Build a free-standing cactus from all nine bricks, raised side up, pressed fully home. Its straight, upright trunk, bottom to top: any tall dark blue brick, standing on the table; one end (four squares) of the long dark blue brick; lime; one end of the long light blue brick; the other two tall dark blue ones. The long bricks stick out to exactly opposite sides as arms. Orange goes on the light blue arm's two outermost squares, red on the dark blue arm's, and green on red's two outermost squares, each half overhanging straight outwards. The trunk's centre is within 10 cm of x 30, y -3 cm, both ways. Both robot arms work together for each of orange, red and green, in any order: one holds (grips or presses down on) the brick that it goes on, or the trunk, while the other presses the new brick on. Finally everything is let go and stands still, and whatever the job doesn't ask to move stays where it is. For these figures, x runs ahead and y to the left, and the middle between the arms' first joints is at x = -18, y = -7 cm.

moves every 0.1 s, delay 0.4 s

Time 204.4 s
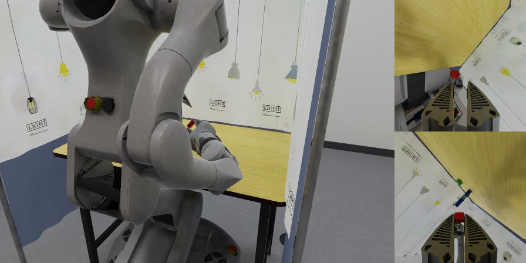C522 R494597498476508597433571478029e471553361 L487580506564537433571438534043e392496532

R479483525512491473490 L497479537478479494500e471523486
R474484522512490473490 L491494544479478496500e469528483
R472486521512489474490 L484509548478478498500
R471491519512489474490e523512503 L479521547481480500500
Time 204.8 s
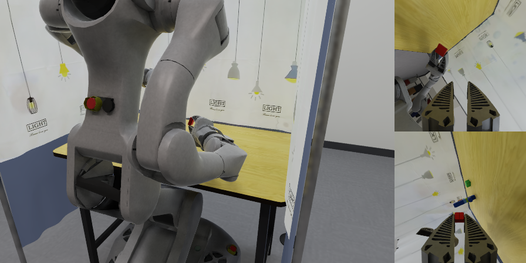C522 R493596508473508596469594483029e474559367 L489562511583508445550447569043e379502528

R469494518512489474490 L477526545484481500500e482523485
R469499516511488473490 L474531542486483501500e482523484
R470503516510488473490 L470542538486484504500
R474508517509488473490 L470544533488485505500
